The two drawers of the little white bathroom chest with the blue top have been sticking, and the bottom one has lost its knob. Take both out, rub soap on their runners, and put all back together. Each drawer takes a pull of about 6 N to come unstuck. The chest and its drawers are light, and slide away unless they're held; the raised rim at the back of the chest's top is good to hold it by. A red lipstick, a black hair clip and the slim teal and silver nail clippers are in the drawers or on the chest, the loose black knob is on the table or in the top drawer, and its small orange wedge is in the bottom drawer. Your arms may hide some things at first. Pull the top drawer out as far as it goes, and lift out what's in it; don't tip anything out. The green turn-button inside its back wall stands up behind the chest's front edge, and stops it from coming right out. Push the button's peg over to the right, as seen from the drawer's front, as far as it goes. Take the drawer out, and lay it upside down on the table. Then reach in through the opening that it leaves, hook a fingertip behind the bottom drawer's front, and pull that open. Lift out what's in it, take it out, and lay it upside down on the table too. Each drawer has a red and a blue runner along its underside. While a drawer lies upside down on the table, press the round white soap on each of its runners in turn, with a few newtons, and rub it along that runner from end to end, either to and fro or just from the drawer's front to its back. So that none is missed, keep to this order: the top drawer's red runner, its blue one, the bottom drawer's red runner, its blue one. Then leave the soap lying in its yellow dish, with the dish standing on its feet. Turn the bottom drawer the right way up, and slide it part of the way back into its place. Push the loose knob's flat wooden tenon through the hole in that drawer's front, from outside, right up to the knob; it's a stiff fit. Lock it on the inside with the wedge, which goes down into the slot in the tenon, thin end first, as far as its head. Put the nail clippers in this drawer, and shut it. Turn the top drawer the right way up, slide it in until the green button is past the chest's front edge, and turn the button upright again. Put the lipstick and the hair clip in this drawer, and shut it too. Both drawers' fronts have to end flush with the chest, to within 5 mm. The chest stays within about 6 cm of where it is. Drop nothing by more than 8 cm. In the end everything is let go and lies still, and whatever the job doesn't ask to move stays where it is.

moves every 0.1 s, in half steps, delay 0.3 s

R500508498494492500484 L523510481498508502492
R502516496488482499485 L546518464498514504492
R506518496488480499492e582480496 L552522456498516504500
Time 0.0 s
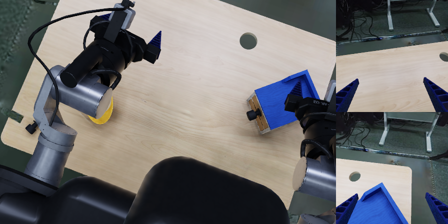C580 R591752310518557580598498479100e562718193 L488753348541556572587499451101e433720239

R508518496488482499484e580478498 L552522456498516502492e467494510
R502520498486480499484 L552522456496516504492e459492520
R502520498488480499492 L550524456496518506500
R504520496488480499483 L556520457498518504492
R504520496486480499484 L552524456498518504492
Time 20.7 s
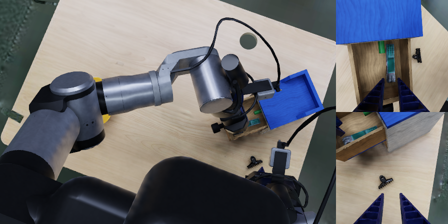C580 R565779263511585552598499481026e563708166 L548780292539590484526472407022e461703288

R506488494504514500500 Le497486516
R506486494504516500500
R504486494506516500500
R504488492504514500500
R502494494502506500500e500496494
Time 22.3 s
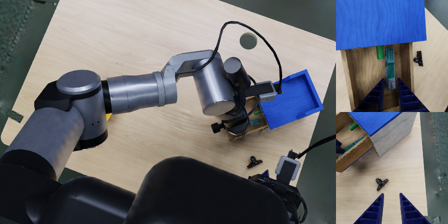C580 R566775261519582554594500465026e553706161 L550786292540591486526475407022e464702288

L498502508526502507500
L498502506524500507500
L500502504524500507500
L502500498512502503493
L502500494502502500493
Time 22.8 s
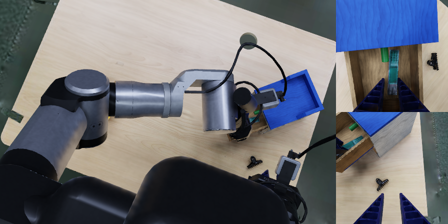C580 R566775261519582554594500465026e553706161 L550787294533594507529497404022e466701287

L500500500500500500488
L498500500500500500489
L498500500500500500490
L500502500500500500494
L500502500500500502494
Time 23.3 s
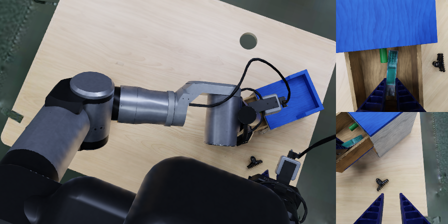C580 R566775261519582554594500465026e553706161 L550787294533594510528500404016e467701287

L500478490500500502493
L505454478
L509440484
L502438496
L500464502e495480522
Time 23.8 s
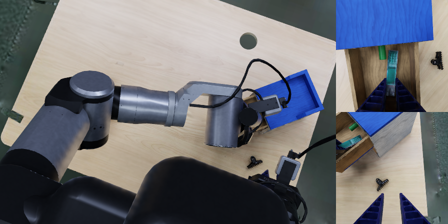C580 R566775261519582554594500465026e553706161 L550783292532594509528500404016e467700288

L504488500e499488512
hold
hold
hold
R515480515500490500500 L479488515500498500490
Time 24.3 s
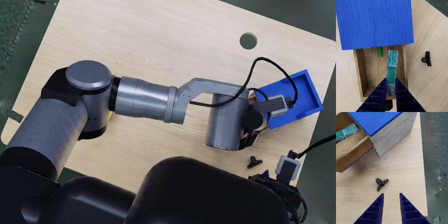C580 R566775261519582554594500465026e557706162 L550775291532594509528500404016e464697292

R531458530500482500500 L457478528500494500490
R540450536502482498500 L453476530500492500490
R538460540502480498500 L455494528498494500490
R540468544502480498500 L448510536498496502490
R542470548502480498500 L442520541500494502490
R529484527500488498500 L469510523
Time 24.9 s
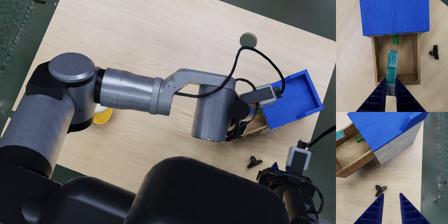C580 R571767268510582556598502480026e568706166 L541771297532594511531500405016e457696295

R529492531500490498500 L467512522500496500490
R528498543498484500500 L456514532
R541492556500482498500 L440520543498494502490
R526496535500490498500 L467510522
R526498535500490498500 L467512524500496500490
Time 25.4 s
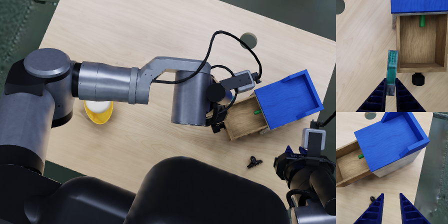C580 R579762280500582558600501498026e583704176 L528776307530595512535501406016e446695296

R528500545500484500500 L454516534500496500490
R537496558500482500500 L440520543500492502490
R526498535500490500500 L465512524e476506491
R526498535500490498500 L465516526498496502490e481508489
R526502545500484500500 L458522536498496500490
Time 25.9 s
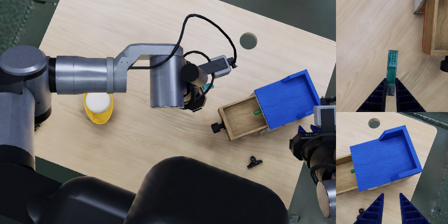C580 R585761290493581558599501511026e593702187 L518779315529595513539501408016e438695297

R535498558502482500500 L444528547500492502490
R522502533500490500500 L465518526500494502490
R517516525498490500500 L469520527500494502490
R509534528498482500500 L462530536
R514536537500482500500 L448538548498494502490
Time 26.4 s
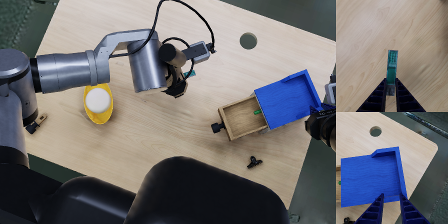C580 R591761302485581557597500525026e599699199 L508784323528595513542500409016e432695295

R507524522500490502500 L466522530498494502490
R504510506 L468522531500494502490
R498504500 L462530536500494500490
L452538546500492502490
L469524527
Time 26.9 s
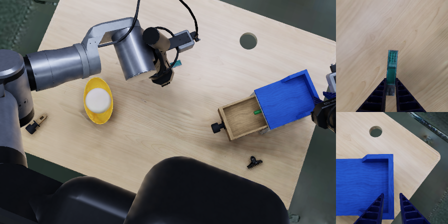C580 R594766307480581555594499535026e599699206 L500790331527595513544500410016e431695295

L473524527500494500490
L468534535
L458538536498494502490
L477536519498494502490
L496536510
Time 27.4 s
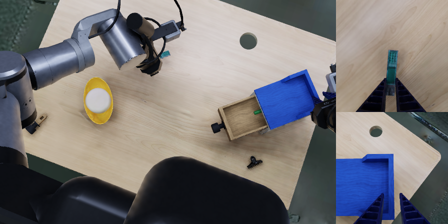C580 R593766307480581555594500535026e599699206 L490798341526595515547500412016e433696294

L500522500500498500515
L498506502500498500515
L498500502500500500511
hold
hold
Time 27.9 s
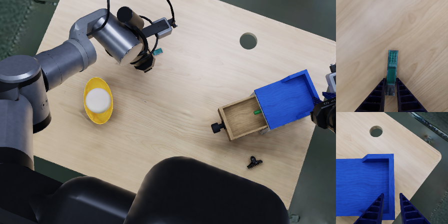C580 R593766307480581555594500535026e599699206 L488805343525596514549500413029e437698294

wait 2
L498484500
L496472498
L496472498
L498480494
L498484496e482500495
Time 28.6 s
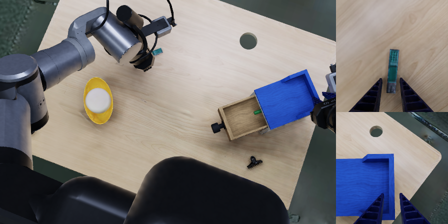C580 R593766307480581555594500535026e599699206 L487801343525596515550500413030e435697294

L498486496e484502493
L498486496
L496486498
L496486498
L498492498
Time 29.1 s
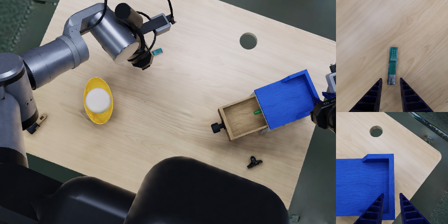C580 R593766307480581555594500535026e599699206 L487797343525596514550500413030e431696294

hold
hold
hold
hold
hold
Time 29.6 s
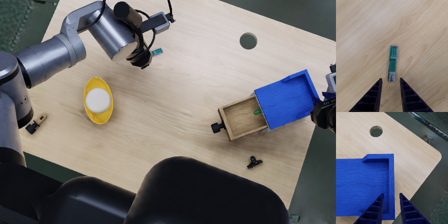C580 R593766307480581555594500535026e599699206 L486795342525596514550500413030e429695294

hold
L523490485502502498500
L547480470504504494500
L560478461502506492500
L556480461502504494493
L558480461502506492493
L560480459502506492495
L558480461502504494494
L562480457502506492495
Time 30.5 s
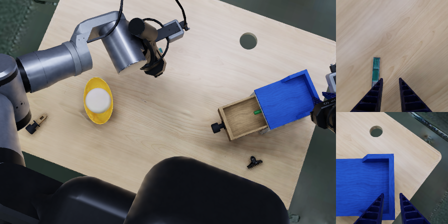C580 R593766307480581555594500535026e599699206 L500789335531593517547500412024e429696293

L560480461502506492500
L558480461502506494500
L560478459502506494500
L560476461502506492500e523520485
L560478463502506492493e523522485
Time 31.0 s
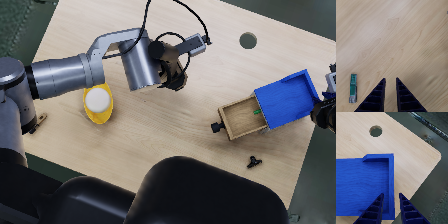C580 R593766307480581555594500535026e599699206 L513784326537591519545500410018e432699292

L560478461502504492493
L558478463502504492495
L558478461502506492500
L560476463502506494500
L560476463502504494500
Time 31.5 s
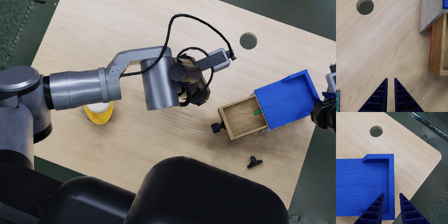C580 R593766307480581555594500535026e599699206 L528778316543588519541500409011e438703289

L560478463502504492495
L556480463502506492495
L548482468502506494500
L535486476
L531498483502502496496e521512485
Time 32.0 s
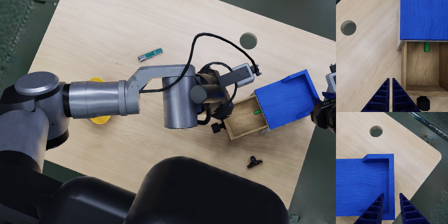C580 R593766307480581555594500535026e599699206 L543773307549585520538500407003e445705287

L529508487502502496500e517512485
L521514489500502496500
L516512493
L512510491502502498500
L514508491
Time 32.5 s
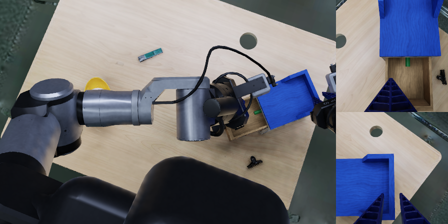C580 R593766307480581555594500535026e599699206 L551773303553582520536500407000e451707284

L512510491500502498500
L514508493
L510508494
L506504494
Le500494508
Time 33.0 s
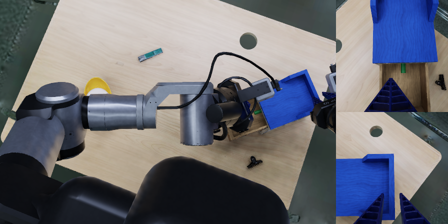C580 R593766307480581555594500535026e599699206 L554775302554581521535500406000e453708283

L504500498e500494510
hold
hold
hold
hold
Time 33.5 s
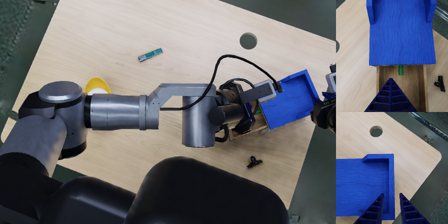C580 R593766307480581555594500535026e599699206 L554775302555581521535501406000e454708283

L512526503
L526550507
L518540497
L509518488
L509508480
L509510478
L507512480e506496504
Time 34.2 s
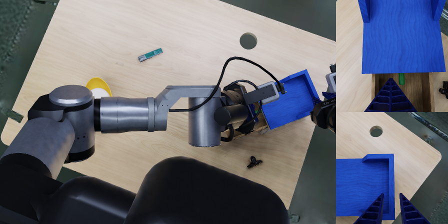C580 R593766307480581555594500535026e599699206 L558782302554581521535501406000e458708282

L505512482e506494506
L502506492
L502502494
L474478491500502498514
L446456489500502496508
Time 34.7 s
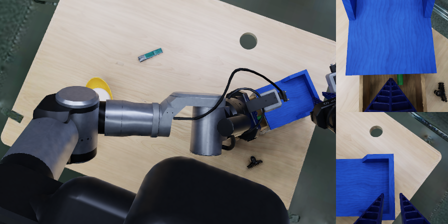C580 R593766307480581555594500535026e599699206 L559784298554581521535501406000e458708282

L441462483500502496511
L457474478500502496507
L465482478500502496505
L471488483
L479492485
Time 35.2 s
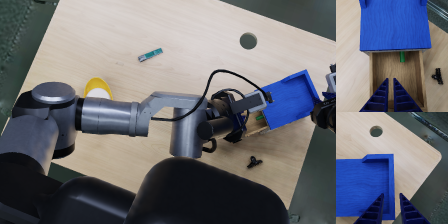C580 R593766307480581555594500535026e599699206 L547777295557580521534500406014e446708283

L483494487500500498539
L483496489500500498539
L485498489500500500524
L488498491500500500506
L490498492
